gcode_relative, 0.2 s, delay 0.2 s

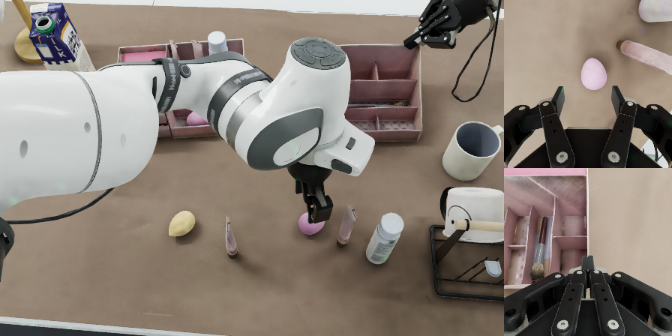R 740 -228 118, -4 64 -77, 100 6 0, 3. L 385 -34 71, -11 -2 -99, -92 -36 12, 63. Camera -5 -3 863, 50 8 -86, 9 -99 -4

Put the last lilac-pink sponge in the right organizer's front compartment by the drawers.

T1 G91 G1 X0.0 Y0.0 Z0.0 A0.0 B0.0 C0.0 S0.1
T2 G91 G1 X-1.3 Y0.6 Z-2.3 A0.3 B0.4 C0.3 S62.6
